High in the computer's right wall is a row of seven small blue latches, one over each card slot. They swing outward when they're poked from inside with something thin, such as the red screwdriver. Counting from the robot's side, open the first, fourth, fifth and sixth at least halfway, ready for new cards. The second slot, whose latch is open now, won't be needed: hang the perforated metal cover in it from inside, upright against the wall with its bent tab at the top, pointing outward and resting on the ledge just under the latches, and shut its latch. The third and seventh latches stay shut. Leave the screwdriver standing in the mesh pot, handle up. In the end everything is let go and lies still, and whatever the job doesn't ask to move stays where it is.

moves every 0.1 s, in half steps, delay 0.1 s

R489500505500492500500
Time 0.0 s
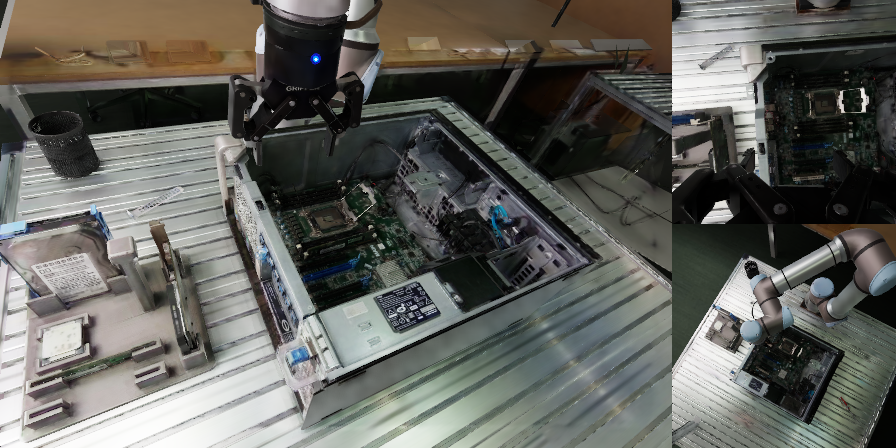C547 R498568339499600506594498535087

R479500508500484500500
R449502522499464498500
R429502532498450497500
R403504543496430498500
R394502545496422498500
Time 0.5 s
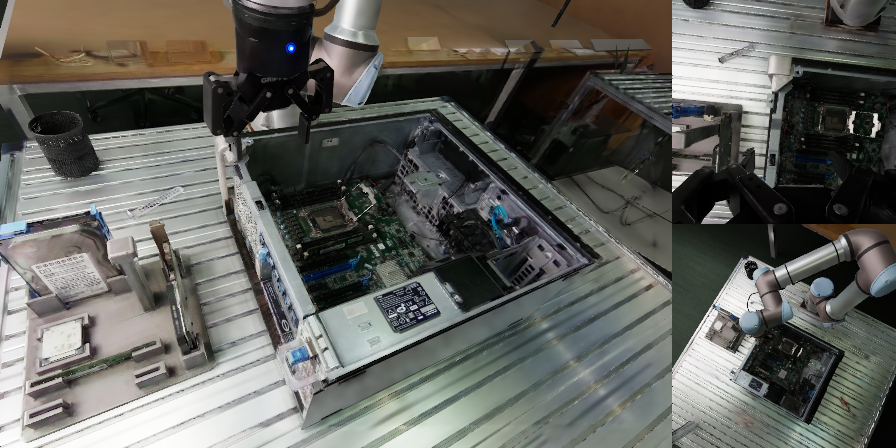C547 R489569343499600505583498556087

R384502547496416498500
R384502547495418496500
R385504549495418496500
R388504549496418498500
R389508548499416498500
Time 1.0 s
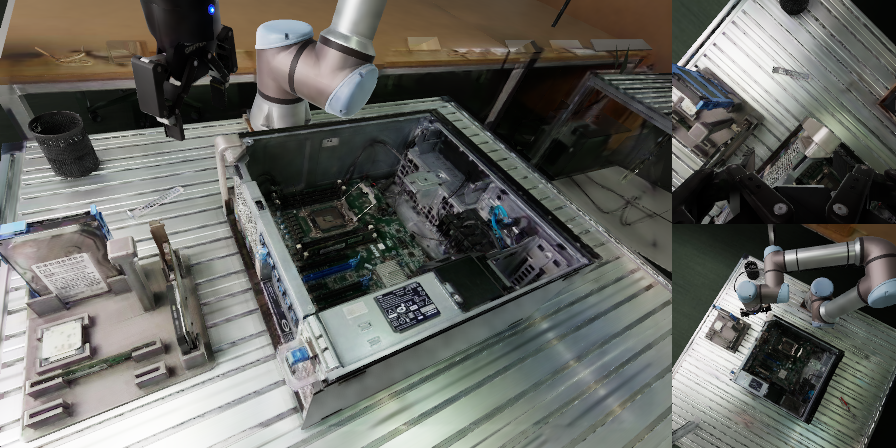C547 R463569354500600501532499595087

R392514546499416498500
R409540539499416498500
R422560532500418500500
R443590524500418500500
R451604521500418500500
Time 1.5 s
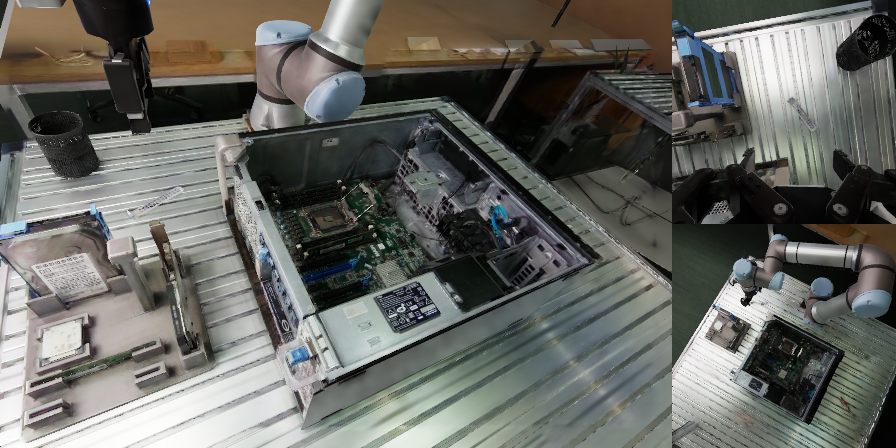C547 R442577363500600500467500594087

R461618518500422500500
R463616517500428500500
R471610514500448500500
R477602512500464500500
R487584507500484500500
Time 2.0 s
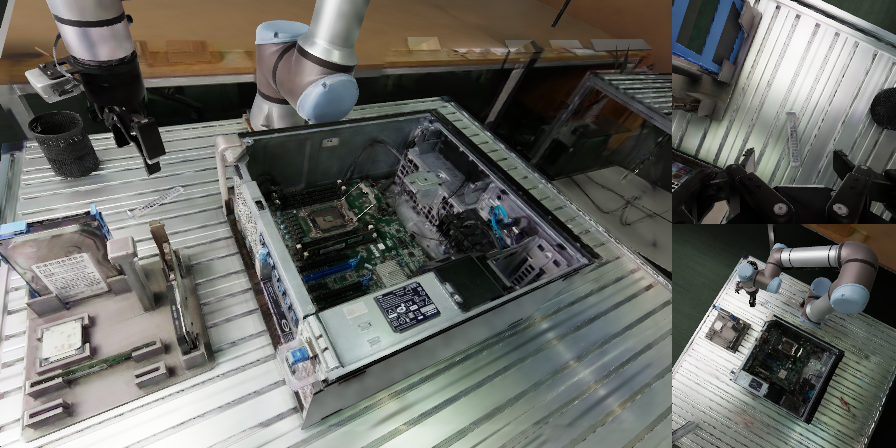C547 R433602366500600500423500564087

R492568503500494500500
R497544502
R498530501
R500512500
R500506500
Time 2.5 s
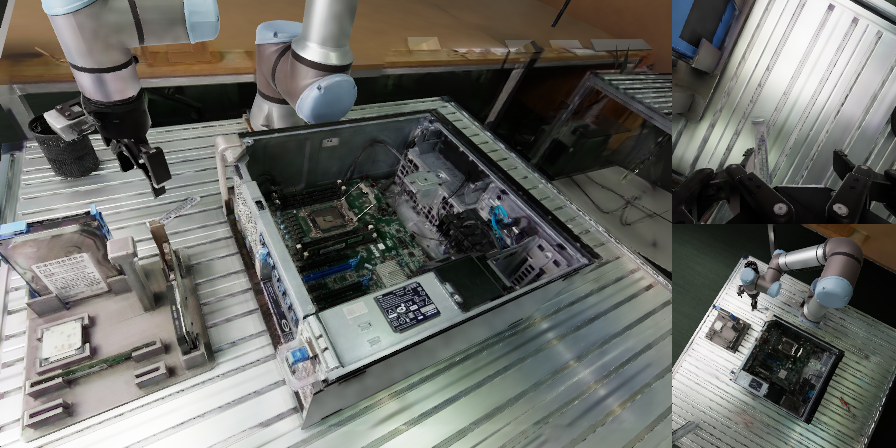C547 R432614367500600500420500560087

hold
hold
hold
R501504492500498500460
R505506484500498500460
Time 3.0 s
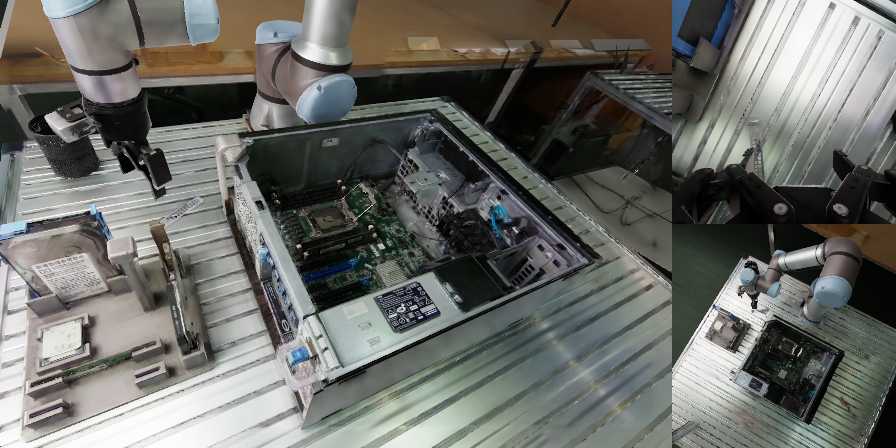C547 R432615367500600500420500560087

R512514462500494500460
R517518445500494500466
R519524431500492500483
R519524431500492500489
R514524445500492500500
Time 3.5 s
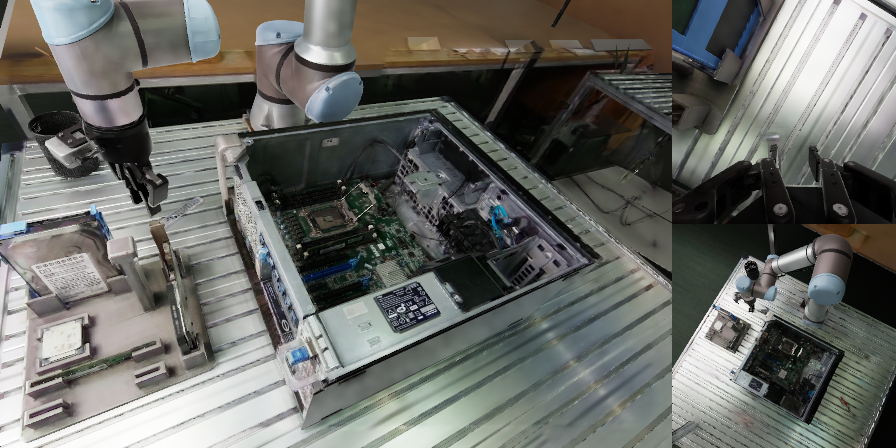C547 R435618357500600500418500557037

R512524459
R506522478
R502520489
R499514498
R500512500
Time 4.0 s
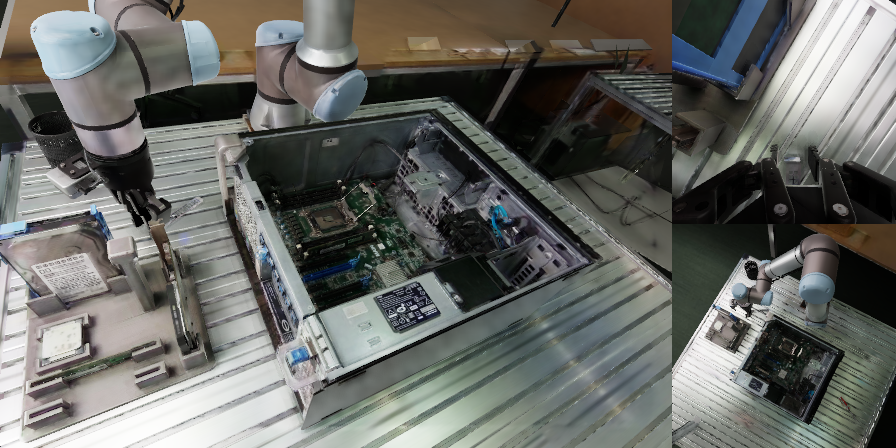C547 R437623350500600500416500554037

R500506500
hold
hold
hold
R501500502500500500463
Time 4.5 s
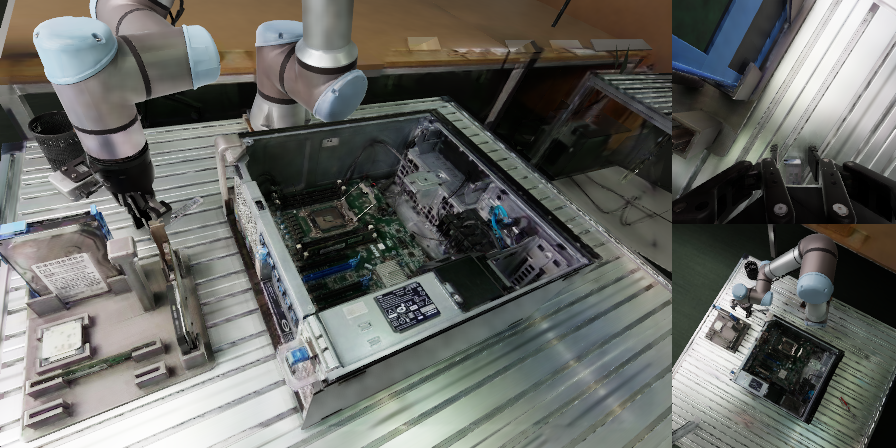C547 R437625350500600500416500554037

R501500502500500500463
R500500500500500500464
R499498498500500500480
R499498498500500500483
R500500500500500500483
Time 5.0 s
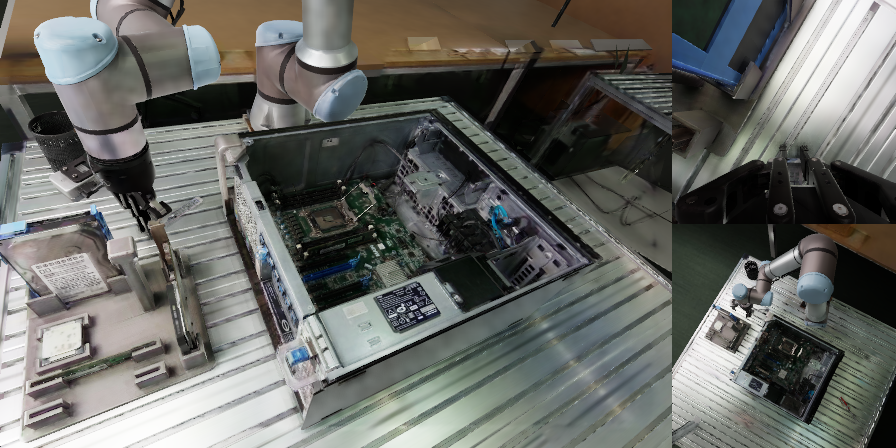C547 R437625350500600500416500554017

R500500500500500500483
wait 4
R500486500
R500474500
R499438498
R499412498
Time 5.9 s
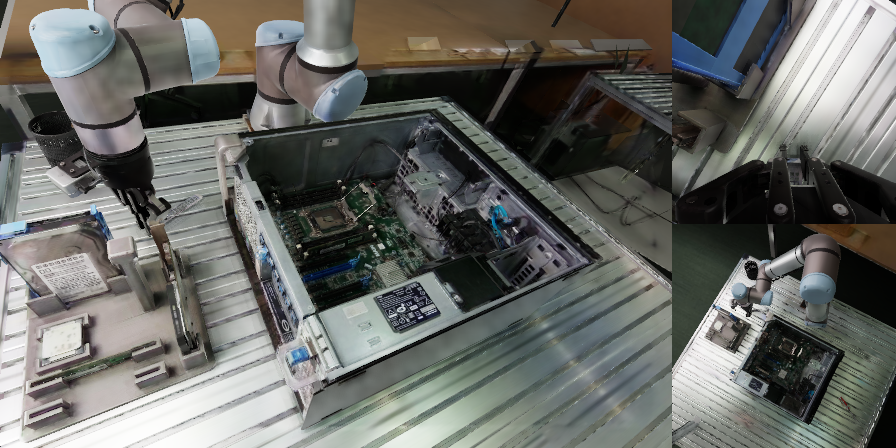C547 R437621350501600500416500554017

R499378498
R499366498
R497358500
R497358500
R500372497501510504490
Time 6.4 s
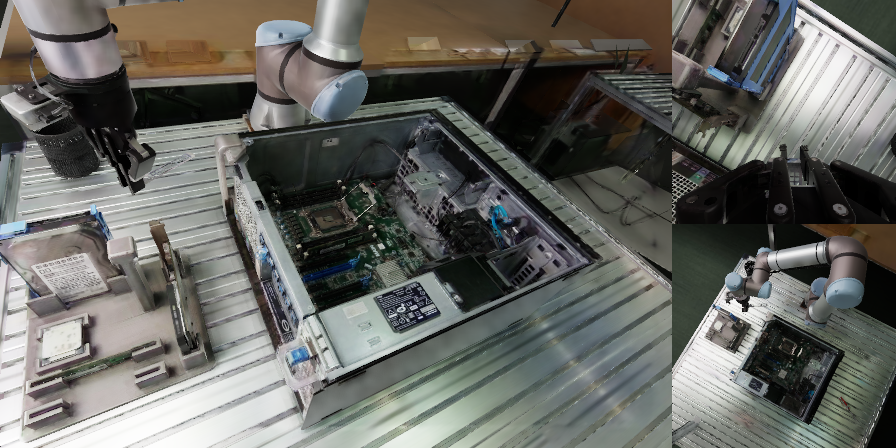C547 R437594350501600500416500554017

R505382494500522507490
R511412487499544513490
R514428482497560517490
R516448478498576521490
R518452477498580524490
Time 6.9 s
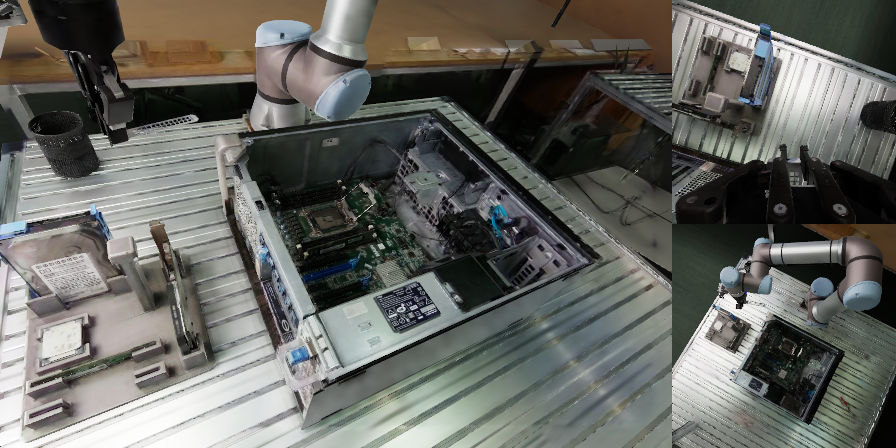C547 R439572348492600501436494576017

R518456477498584524490
R521458478498584524490
R521458478499584523490
R522460476499584523490
R527466476499584523490
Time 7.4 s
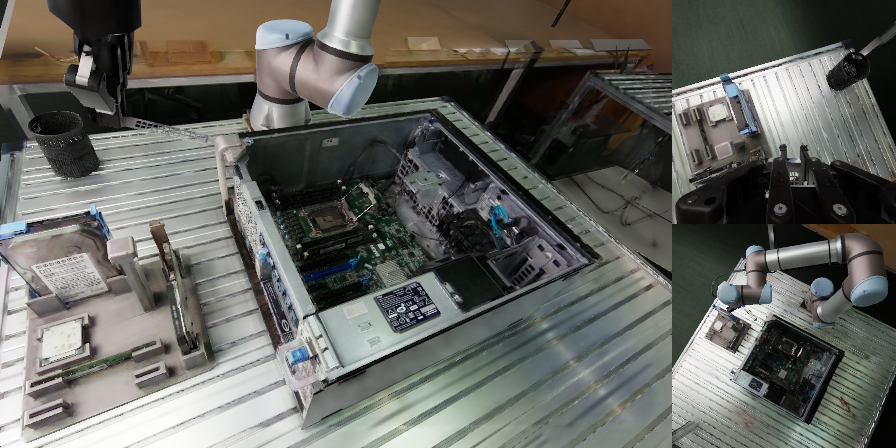C547 R444562343477597510497489599017

R531472475498584524490
R537480476499582523490
R540484473499582523490
R543488474509580519490
R544490473518578514490
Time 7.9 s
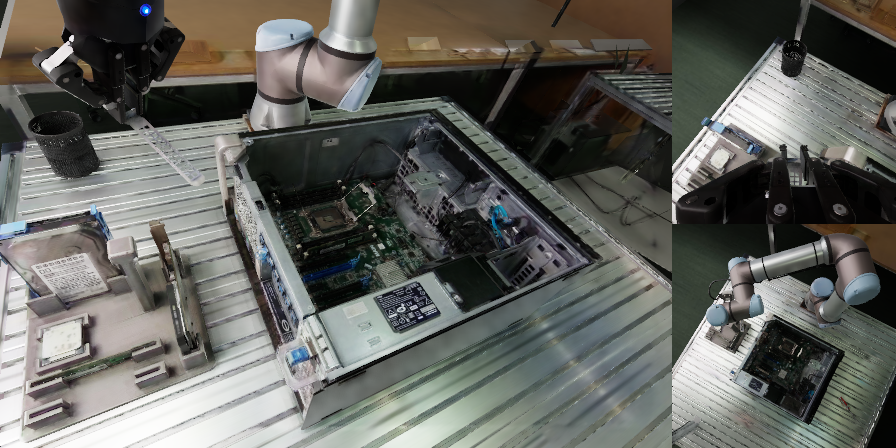C547 R451556338472592527560495580017

R546490474534574505490
R548490475543570498490
R548488475551568492490
R548488475553568491490
R546490474552568490490
